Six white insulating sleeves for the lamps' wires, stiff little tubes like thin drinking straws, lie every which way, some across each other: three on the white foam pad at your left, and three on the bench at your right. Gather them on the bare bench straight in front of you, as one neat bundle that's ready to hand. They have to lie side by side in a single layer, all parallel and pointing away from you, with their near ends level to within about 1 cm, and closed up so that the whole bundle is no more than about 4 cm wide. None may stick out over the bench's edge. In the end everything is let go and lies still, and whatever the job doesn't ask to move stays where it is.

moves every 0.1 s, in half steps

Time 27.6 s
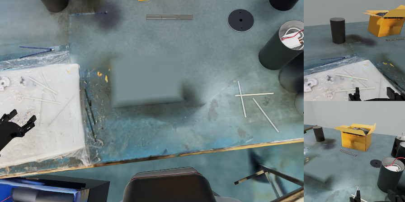C575 R591649283461559571587500549064e604635191 L385680287525559577596498471065e401660199

R496514498488506497500 L500502506488496503500
R494528496478512495500 L503504512476494505500
R490544492469514489500 L505504524470496509500
R490554490466516490500 L503506528468494509500
R488558491465516488500 L503502532466492509500
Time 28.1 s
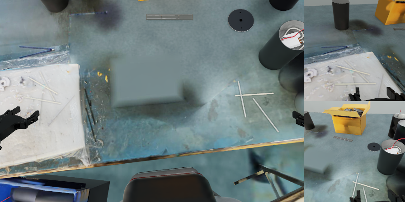C575 R589659281472576559593506536064e607628192 L386682291518576562597494479065e394654208

R488556493467516487500 L501502532466492509500
R486554493467514487500 L501500532466494509500
R486554493465516488500 L501502530466494509500
R488554493467514487500 L503500532466494509500
R488552495467512487500 L503500534466492509500
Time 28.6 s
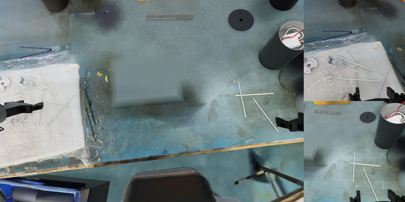C575 R585674278486593535598508518064e614616204 L387685297509593536599495488065e388642228

R488548497469514489500 L503498534470494507500e498434580
R490538500475510489500 L505496528474494507500e503438566
R494528502482508491500 L501494522480494507500
R494522502484508493500 L503494520484496505500
R496520502484508495500 L501498514484496503500
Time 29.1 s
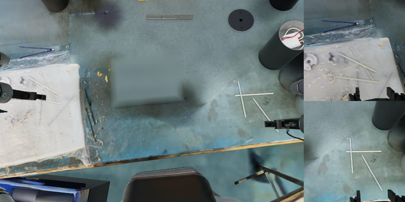C575 R582684277495599516600504507064e617610221 L388686302504598517600497494065e390631243

R496516502486506497500 L501498512486498505500
R496512502490506496500 L501496512488498505500
R496510500492504496500 L503496512490498502500
R496508502494502498500 L500496508
R498508502494504498500 L500496508494498502500
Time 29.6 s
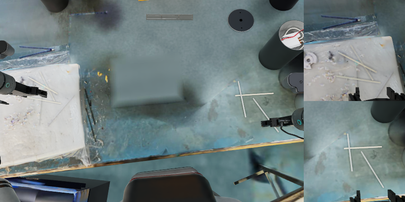C575 R582687277498600506600502501064e615610231 L389686304502600506600499497065e395624252

R498510500492506498500 L498500506490498502500
R496510498490504496500 L502496510490498502500e517466525
R496508500490504496500 L500496508494498502500e513470519
R498504502 L500494508
hold
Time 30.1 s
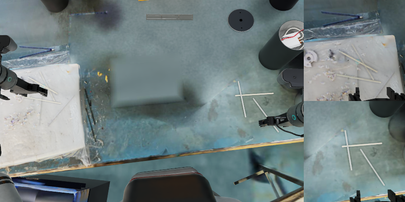C575 R581689276500600500600500498064e614612236 L389686305500600500600500498065e398619256

hold
hold
L498502500500486500460
L498506500500472500460
L496514500500464500462
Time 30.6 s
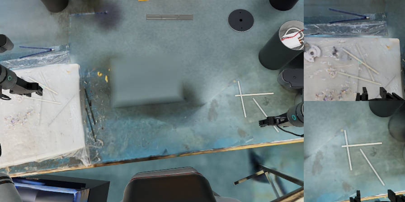C575 R581689276500600500600500498064e614612237 L388686306500600501599500512028e398619256

L496520498498462500481
L496522496498460500492
L498520498500462500500
L498520498500462500500
L496522496498460500500
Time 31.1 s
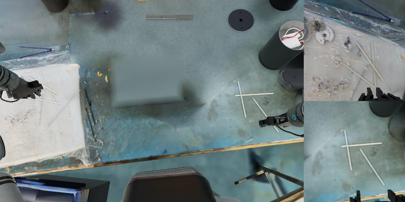C575 R581689276500600500600499498064e614612237 L387691306499600500588500547015e399622256

L496522498500460498500
L498520498500460500500
L496522496500460500500
L498522498500462500500
L496524498498462500500
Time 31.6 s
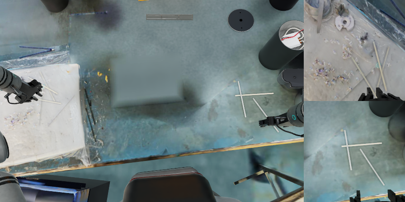C575 R581689276501600500600499498064e614612237 L386695305499600500566500576015e399624256

L498524498498460498500
L498520500500462498500
L498516500500468500500
L498514498500476500500
L500514496500476500500
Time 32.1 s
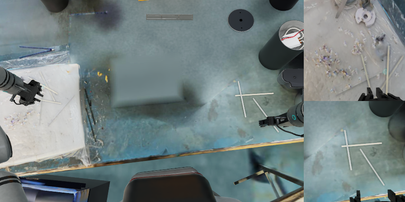C575 R581689276501600500600499498064e614612237 L385699306500600500540500591015e400626256

L498514496500472500500
L498514498500476500500
L498512498498478500500
L500512498498478498500
L502506502500488498500
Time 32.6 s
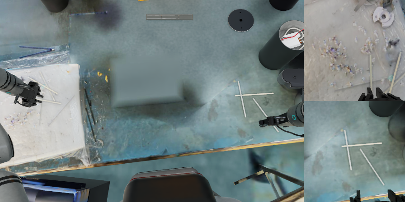C575 R581689276501600500600499498064e614612237 L384702305500600500521500598015e401626256

hold
hold
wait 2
L498520502500498502500
L492538502
L492540500500500502500
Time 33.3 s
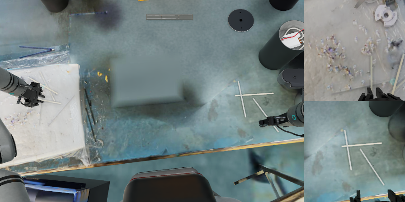C575 R581689276501600500600499498064e614612237 L383706306499600500519500598015e402627257

L494528500
L498520500
L498516496
L500508498500500502486
L500508500500500502486
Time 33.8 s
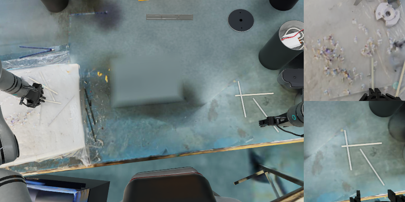C575 R581689276501600500600499498064e614612237 L383710307498600501519499598005e402629257

L500506496498500500494
L498502496
L498490496
L498478496
L502456498
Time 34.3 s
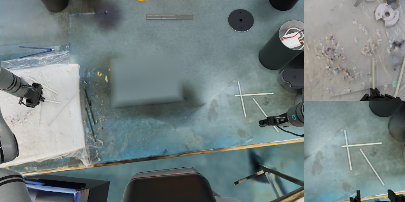C575 R581689276501600500600499498064e614612237 L383707306498600500520501598003e402628257

L508442498
L506462498
L500488498
hold
hold
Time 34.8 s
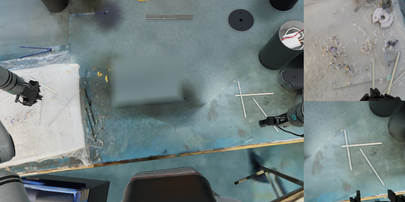C575 R581689276501600500600499498064e614612237 L385701306498600500519501598003e401627257

hold
hold
R496500504500498500460 L514498497502508500498
R494502506500498500460 L530496497500518500498
R493506512502498502461 L554502490498524498498
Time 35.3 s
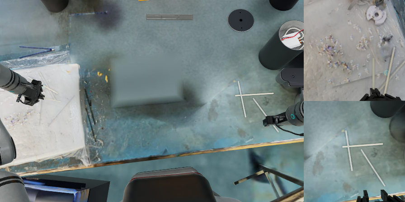C575 R581689277501600500600499499034e614612237 L387700306498600501525500597003e401628256

R491508516500498502480 L566500489498526500498
R489508519500496500492 L573502487498526500498
R487506519 L571502487498526498498
R487508519 L572502489498526498498
R489508519500498500500 L572500489498528500498
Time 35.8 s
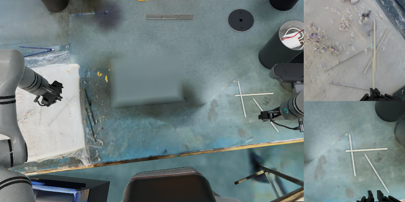C575 R578692281501600500600499501015e612615242 L406699304498600501549500587003e405635255

R489508519500496502500 L574500489498528500498
R489508517 L574500491500528498498
R489510517502496500500 L574502493500528498498
R487510519 L574502493500528500498
R487510521 L576502493500528500498e517498511
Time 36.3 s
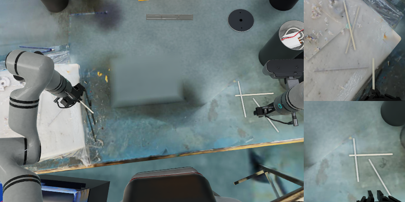C575 R576694285501600500600499503015e610617246 L422698303498600502567500574003e410639256

R487510521500498502500 L576502491498528500498e515494511
R487510519500496502500 L572500493500528500498
R487510519 L572502495500526500498
R487512519500496500500 L574506491498528498498
R487512519 L574506493500528498498
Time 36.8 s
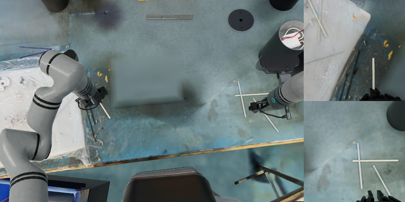C575 R573697290500600499600500506015e607620251 L441699301499600501584500554003e417639260

R485512519502496500500 L576506493500528500498
R487512521 L576506493500528500498e529488517
R487514519500496502500 L576508493500528500498e529486517
R487514519 L570508495500528500498
R487514519500496500500 L574510493500528500498
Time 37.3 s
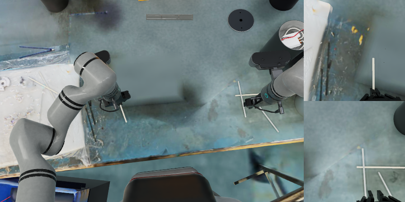C575 R571700294500600499600500508015e604622254 L457701300499600502594500535003e424637263

R487514521 L576510491500528498498
R487514519 L572510491500528498498
R487512515502498502500 L560510493500522500498
R491510512 L548508494500518500498
R492508510500496500500 L538506494500516500498
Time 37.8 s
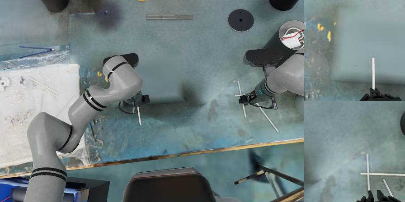C575 R568703298500600500600500510015e601624257 L474703298500600502599500513003e435636265

R494506508 L532504497500514500498
R492504508 L528504497500512500498e516486507
R496504506 L522504495500510500498e510486506
R496504506 L516502499500508500498
R496504504 L510502500
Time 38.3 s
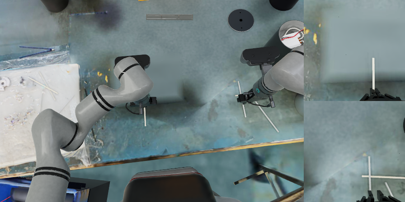C575 R568704299501600500599499511015e600625258 L479704298500600502600500505003e438634266

R496502504 L510502498500506500498
R496502504 L512502497498508500498
R498502504 L514502497498508500498
R496502504 L516502495500508500498
R496502504500498502500 L512504495
